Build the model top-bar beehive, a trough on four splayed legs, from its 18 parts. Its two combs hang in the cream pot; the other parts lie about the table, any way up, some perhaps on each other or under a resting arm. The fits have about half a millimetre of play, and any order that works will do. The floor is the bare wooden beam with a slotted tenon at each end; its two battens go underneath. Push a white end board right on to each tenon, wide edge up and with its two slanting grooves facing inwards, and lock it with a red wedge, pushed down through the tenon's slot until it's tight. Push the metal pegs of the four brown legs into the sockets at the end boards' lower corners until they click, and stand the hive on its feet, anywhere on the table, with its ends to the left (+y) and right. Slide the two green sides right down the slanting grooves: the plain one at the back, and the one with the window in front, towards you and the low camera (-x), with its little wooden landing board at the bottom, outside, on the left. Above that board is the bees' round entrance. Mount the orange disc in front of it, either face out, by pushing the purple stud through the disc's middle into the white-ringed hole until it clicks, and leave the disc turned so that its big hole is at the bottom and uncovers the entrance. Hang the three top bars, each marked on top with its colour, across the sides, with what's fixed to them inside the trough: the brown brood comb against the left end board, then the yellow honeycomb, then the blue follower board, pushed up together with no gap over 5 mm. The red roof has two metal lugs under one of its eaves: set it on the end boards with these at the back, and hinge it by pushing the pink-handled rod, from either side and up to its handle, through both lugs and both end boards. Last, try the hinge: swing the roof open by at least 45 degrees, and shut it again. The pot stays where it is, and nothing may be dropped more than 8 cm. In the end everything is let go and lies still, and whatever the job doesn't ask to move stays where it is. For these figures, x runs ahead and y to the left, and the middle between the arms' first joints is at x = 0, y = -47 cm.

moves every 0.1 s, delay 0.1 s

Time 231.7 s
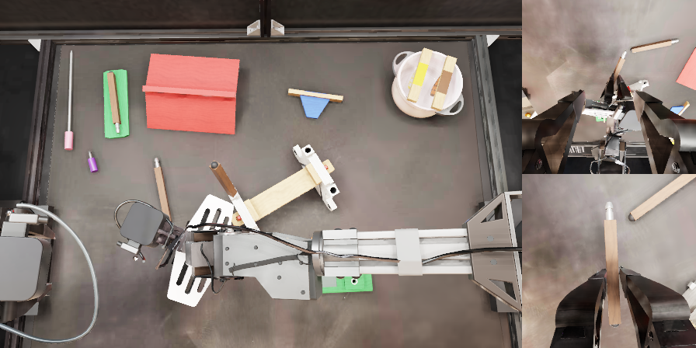C578 R468657254463593503539512591011 L438613249529596500498500600049

R511452501483516496490
R511453499483515496490
R512454499483514496490
R513457499484514496490
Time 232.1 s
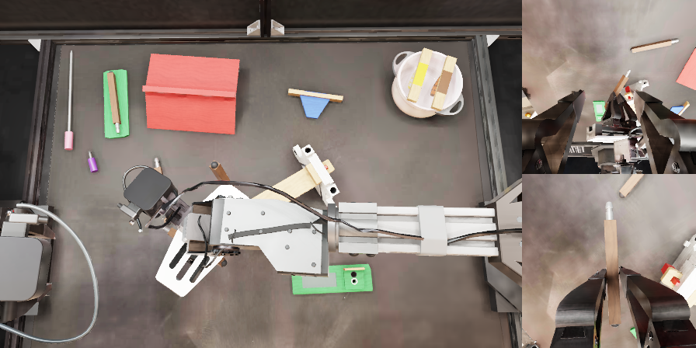C578 R473645254471595490557525578011 L438613249529596500498500600049

R513460500484515496490
R513464499484515495490
R513467499484514495490
R513472498483514496490
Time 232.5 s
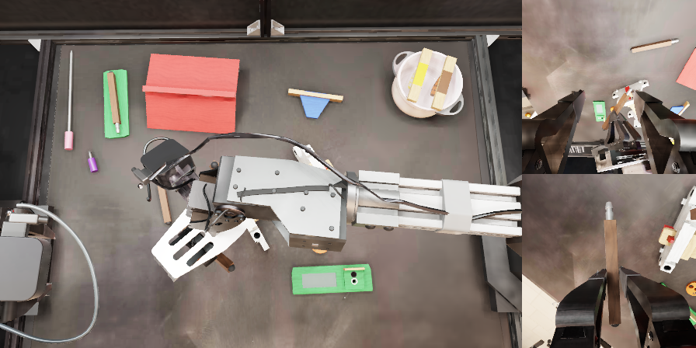C578 R479635254477595477573532560011 L438613249529596500498500600049

R513474499483514496490
R513479498483514495490
R515485498483514494490
R515490498483514494490
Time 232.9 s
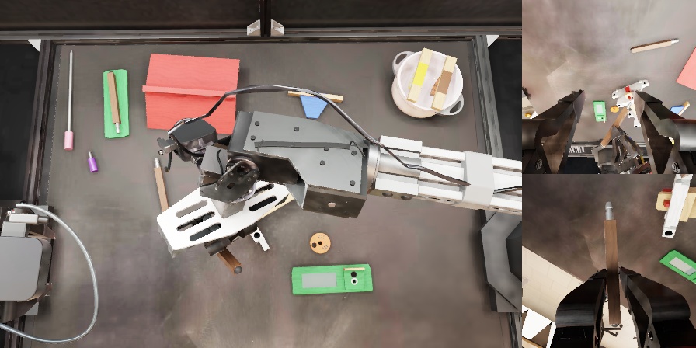C578 R483629254478590462585536539011 L438613249529596500498500600049

R515494498483513494490
R515498498483514494490
R515501498483514494490
R514503497483514494490
